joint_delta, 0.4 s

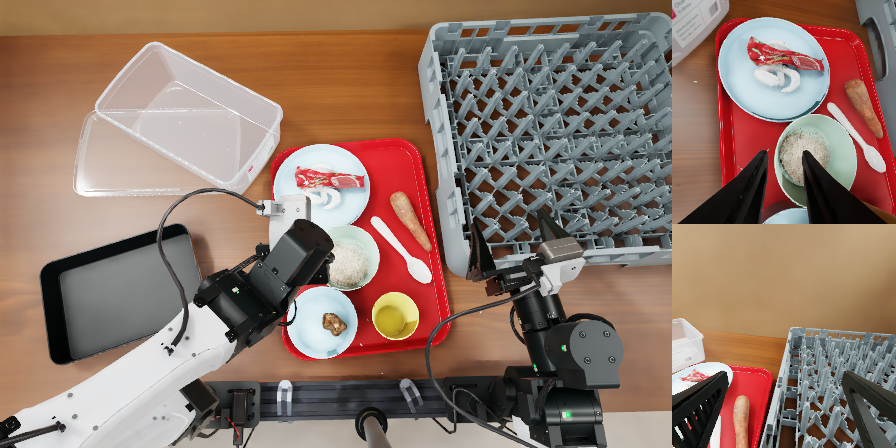R joints 0 0 2 -1 -10 -1, 240 -219 222, 98 18 1, 18 -98 2, 94. L joints -44 69 35 -19 -15 -42, 246 68 118, 58 -22 -79, -4 -97 24, 30. Camera 65 29 789, 30 -1 -95, -2 -100 0

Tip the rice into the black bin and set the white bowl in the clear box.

L514511485518508514499
